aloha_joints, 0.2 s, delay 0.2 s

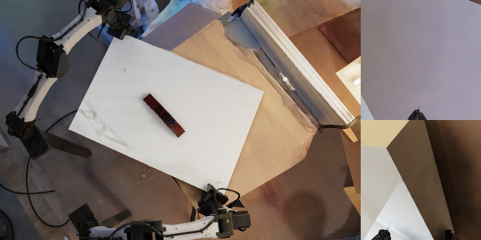R joints -28 138 112 -69 -38 39, 441 -345 29, 23 58 -78, -88 -22 -42, 33. L joints 17 155 143 -67 16 -100, 546 346 -5, 24 -21 -95, 89 43 13, 0. Camera 368 -275 1406, 10 14 -98, 82 -57 0
[0.289, 2.710, 2.500, -1.169, 0.274, -1.741, 0.00, -0.491, 2.402, 1.948, -1.204, -0.665, 0.678, 0.35]

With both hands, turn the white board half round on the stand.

[0.329, 2.665, 2.432, -1.390, 0.345, -1.775, 0.00, -0.403, 2.554, 2.200, -1.267, -0.688, 0.645, 0.35]
